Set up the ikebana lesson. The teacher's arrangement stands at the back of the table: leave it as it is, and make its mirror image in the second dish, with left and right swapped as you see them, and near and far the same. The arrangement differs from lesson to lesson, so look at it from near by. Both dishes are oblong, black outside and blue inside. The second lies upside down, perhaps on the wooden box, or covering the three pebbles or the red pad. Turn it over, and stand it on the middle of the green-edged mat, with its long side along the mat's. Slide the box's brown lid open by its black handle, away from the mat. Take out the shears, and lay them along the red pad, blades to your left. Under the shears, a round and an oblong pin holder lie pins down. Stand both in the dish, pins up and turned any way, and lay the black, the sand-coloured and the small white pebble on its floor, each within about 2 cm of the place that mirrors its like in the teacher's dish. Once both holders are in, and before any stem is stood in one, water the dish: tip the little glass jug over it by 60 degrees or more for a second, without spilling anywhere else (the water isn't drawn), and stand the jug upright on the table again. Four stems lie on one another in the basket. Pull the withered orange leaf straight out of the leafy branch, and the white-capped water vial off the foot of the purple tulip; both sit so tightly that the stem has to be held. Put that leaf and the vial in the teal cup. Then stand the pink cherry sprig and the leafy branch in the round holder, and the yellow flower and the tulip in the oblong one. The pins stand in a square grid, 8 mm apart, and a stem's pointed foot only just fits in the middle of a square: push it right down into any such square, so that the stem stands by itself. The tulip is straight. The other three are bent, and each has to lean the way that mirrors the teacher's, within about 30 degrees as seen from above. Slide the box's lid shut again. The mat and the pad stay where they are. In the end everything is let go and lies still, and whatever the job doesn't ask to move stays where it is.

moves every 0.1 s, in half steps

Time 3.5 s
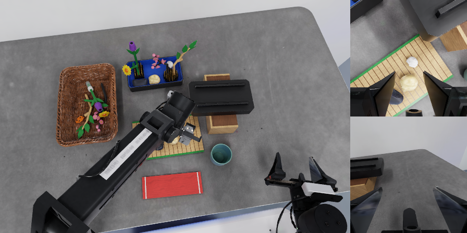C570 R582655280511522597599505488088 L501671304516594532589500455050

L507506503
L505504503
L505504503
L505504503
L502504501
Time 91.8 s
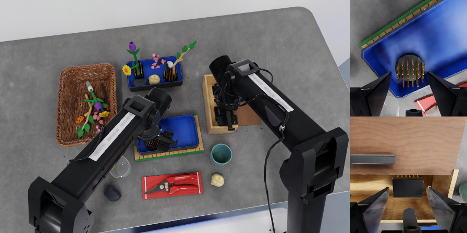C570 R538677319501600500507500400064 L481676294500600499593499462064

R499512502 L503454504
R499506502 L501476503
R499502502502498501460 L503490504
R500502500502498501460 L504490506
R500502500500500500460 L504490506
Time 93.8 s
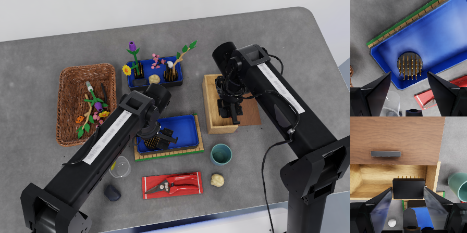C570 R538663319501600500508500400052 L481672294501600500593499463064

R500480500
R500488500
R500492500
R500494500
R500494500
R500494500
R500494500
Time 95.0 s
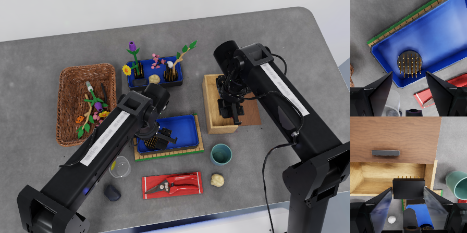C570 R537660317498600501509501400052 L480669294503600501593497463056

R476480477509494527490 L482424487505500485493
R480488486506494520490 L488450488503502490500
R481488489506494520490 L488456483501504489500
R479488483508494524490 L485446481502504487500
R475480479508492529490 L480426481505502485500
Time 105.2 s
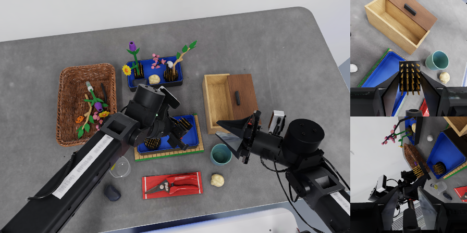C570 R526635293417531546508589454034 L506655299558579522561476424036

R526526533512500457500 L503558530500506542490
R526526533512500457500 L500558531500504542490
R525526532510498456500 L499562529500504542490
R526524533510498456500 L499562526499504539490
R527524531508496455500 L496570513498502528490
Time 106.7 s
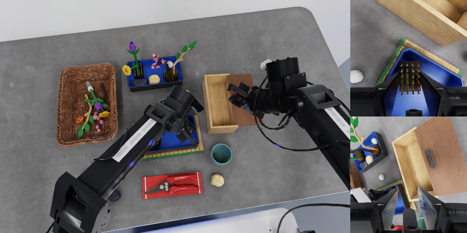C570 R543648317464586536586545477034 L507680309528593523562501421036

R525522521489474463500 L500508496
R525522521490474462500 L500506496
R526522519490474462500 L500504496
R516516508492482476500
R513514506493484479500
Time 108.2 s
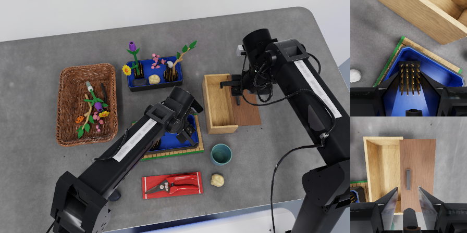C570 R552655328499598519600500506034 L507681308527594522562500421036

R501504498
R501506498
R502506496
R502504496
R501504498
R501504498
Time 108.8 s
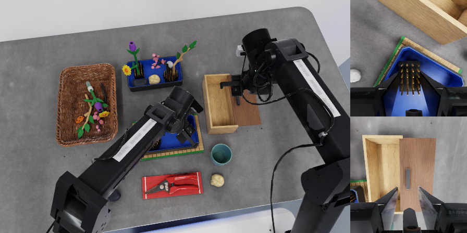C570 R552655328500598518600499506034 L507681308527594522562500421036

hold
hold
hold
R500524504 L500500500500500500514
R499548511 L500500500500500500508
R498554513 L500500500500500500506
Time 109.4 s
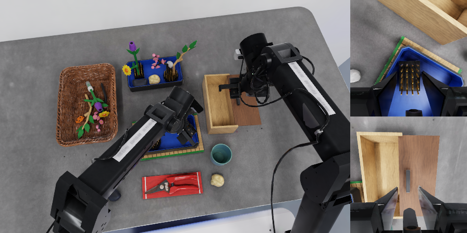C570 R552661328500599517600499506034 L507681308528594522561500421044

R498548513
R499532511 L492472494
R499524511 L482444487
R501514507 L484452488
R501508503 L467468482500508504500
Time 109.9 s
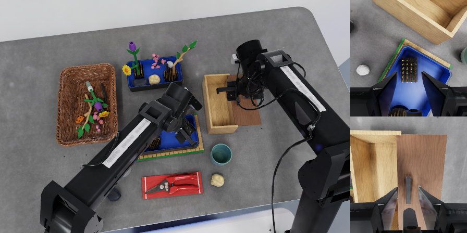C570 R552667330500598517600499506034 L505672306528593523561501421044

L447476472499518511500
L447472472501518512500
R500502500500500500466 L445476471503522512500
R500502500500500500466 L437486465502528514500
R500502500500500500481 L434488466504528515500
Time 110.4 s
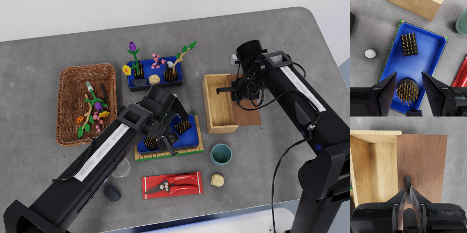C570 R552667330500598517600499506008 L492666299524595520547507412044

R500502500500500500492 L431492469504528515500
R500502500500500500492 L431498464506530516500
R500502500500500500492 L435500469504528515500
L438500472504528515500
L434504466504530515500
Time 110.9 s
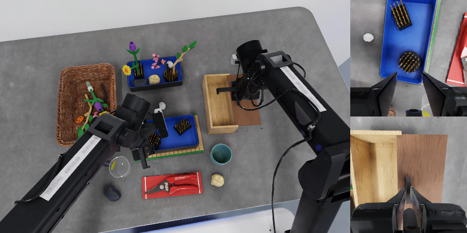C570 R552667330500598518600499506008 L477665292519596518525513404044

L436506467504528515500
R487500500 L437504470506528516500
R473500500 L433502468506530516500
R468500498 L439502470505528513500
R456500499 L437502470505528513500
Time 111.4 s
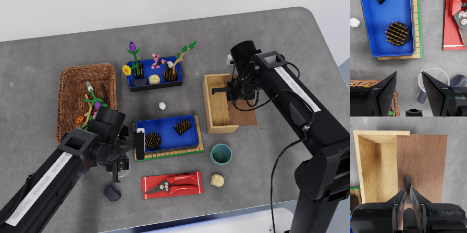C570 R548667330500598518600499506008 L462665284513597519503518402044

R450500498 L438504468505530513500
R448500497 L441504469505528513500
R468500498 L465502481502518510500
R474500499 L470502483500514509500
R474500499 L469504481501514507500
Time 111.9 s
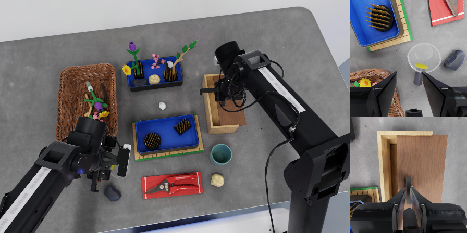C570 R539667329499598518600499507008 L452665279509598520485521403044

R474500499 L468502480501514507500
R479500499 L474502485499512506500
R483500498 L477502487499510506500
R487500498 L480504486499508506500
R487502498 L482502487498506504500
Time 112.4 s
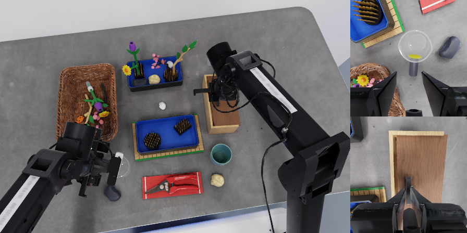C570 R535667329499598518600499507008 L447665276507598520477522405044

R486500498 L484502488498506504500
R485500499 L484502488498506504500
R489500499 L486504487498506504500
R494502499 L491502491
R496502500 L496502494
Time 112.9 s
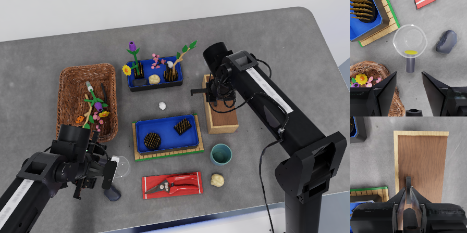C570 R533667329500598518600499507008 L444665275507598521473522406044

R496500500 L496502494
R496500500 L496502494
R496500500 L496502494
L497502496
L497502496
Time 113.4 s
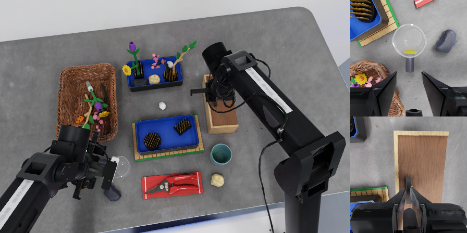C570 R533667329501598517600498507008 L444666275506598520473521406044

hold
hold
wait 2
R498500499501500503518 L503526504500502500500
R498500499501500503518 L505552509500504500500
R498500499501500503513 L506556514
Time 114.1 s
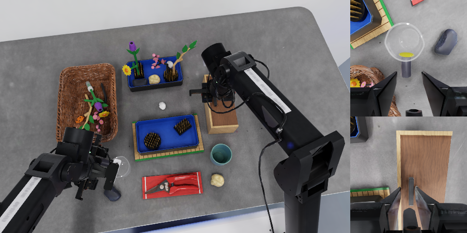C570 R532668329499598518600499507024 L444672275506598518472519406044

R505496498 L507546519
R503466493 L507532517
R503440488 L505524513
R503446488 L505512509
R504476491 L504504506
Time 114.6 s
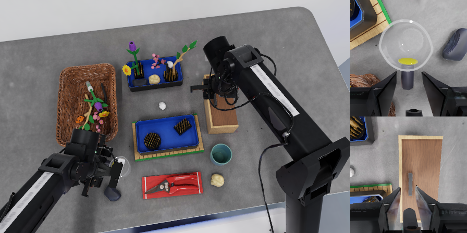C570 R532660328499598519600500507025 L445679277506598519472520406044

R505498494 L503500504
R504500497 L503500504503500499460
L503500504503500499460
L503498504503500499471
L502498501500500500481
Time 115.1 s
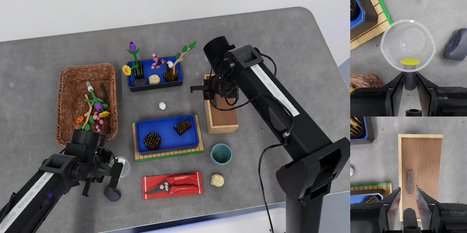C570 R532660327499598518600500507025 L445679277506598520471521406020

L502500501500500500481
L502500501500500500481
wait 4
L500490500
L500482500
L498468499
L499464497
L499470497
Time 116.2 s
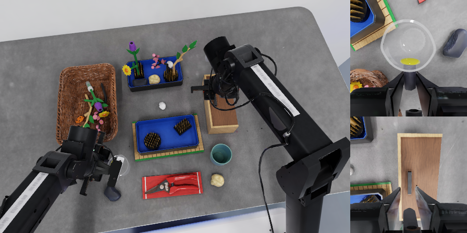C570 R532660327499598518600500507025 L445673277507598520471521407020

L497476496
L499480497
L499480497
L499482497
L499482497
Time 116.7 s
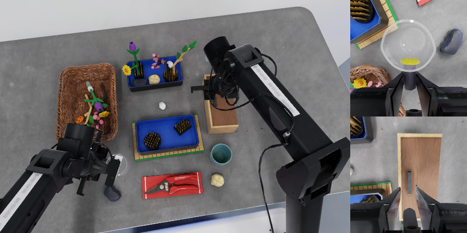C570 R532660327499598518600500507025 L445669277506598520471521407020

L499482497
L499484497
L499490497
L500494500
hold
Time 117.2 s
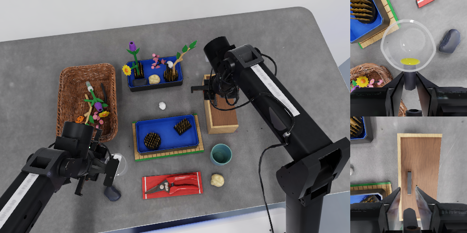C570 R532660327499598518600499507025 L445667277506598520471521407020

hold
hold
hold
L521488517501498498490
L543478536501494498490
L555476547501490498490
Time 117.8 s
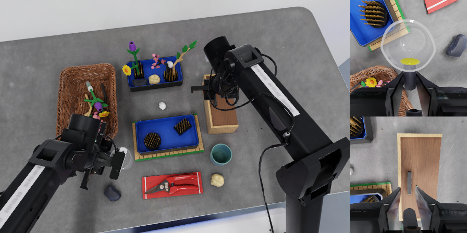C570 R532660327499598518600499507025 L450664282507598521472522406020

L533486527498490499490
L532494526497490501490
L543496536497490501490
L557496548500490500490
L536498531500492500490
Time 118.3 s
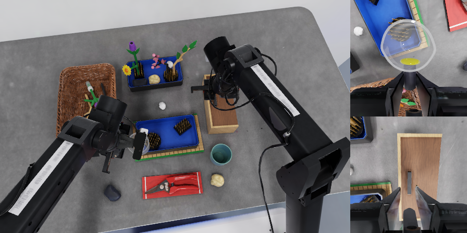C570 R532660327499598518600499507025 L461662291506598521477522405020

L534500530500490500490
L543498541498488499490
L556500549498488499490
L535502528498492499490
L533502527500492500490
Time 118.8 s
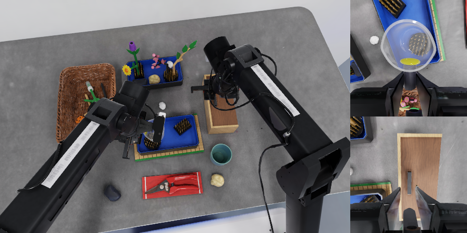C570 R532660327499598518600499507025 L471661300505598521483522404020

L540498537502490501490
L545500540502490501490
L531502524500492500490
L518502518512494499490
L511498519526496497490
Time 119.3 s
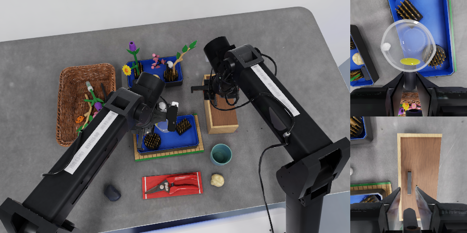C570 R532660327499598518600499507025 L479661307503597526488526404020

L510492520538496494490
L509486522546498493490
L507484523548498492490
L507484523548498492490
L505480522550498493490
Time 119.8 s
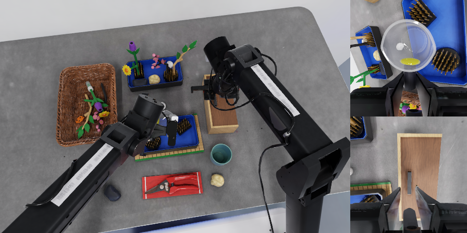C570 R532660327499598518600499507025 L479661308506584554490555417020

L506480520550498493490
L506476520550498493490
L507474519551498491490
L503470517551498491490
L502468514551498491490
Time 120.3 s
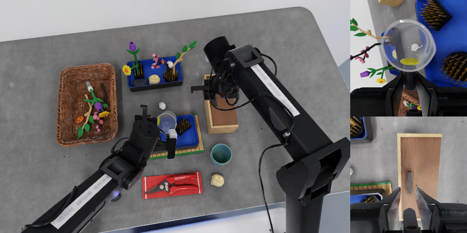C570 R532660327499598518600499507025 L480660309510560579492580440020

L501466512551498491490
L503464508551498491490
L501462507552496489490
L499464506552496489490
L498466504551496491490
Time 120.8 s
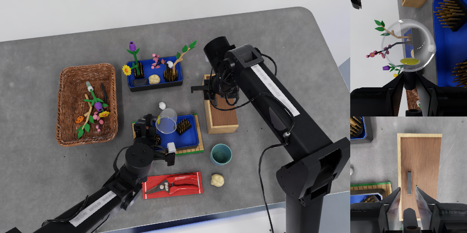C570 R532660327499598518600499507025 L480657309512529595495596471020

L497462501552498489490
L497464501537498491490
L497470501520498494490
L496478500509496495490
L496490500504496495490
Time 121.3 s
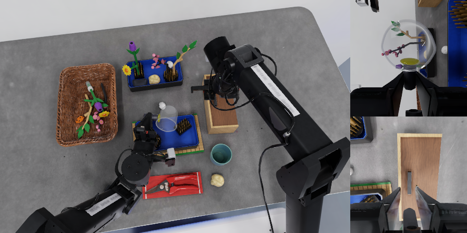C570 R532660327499598518600499507025 L481654309512512598497599488020

L496490500504498495490
L496490500504498495490
L496494500
L497496501
hold
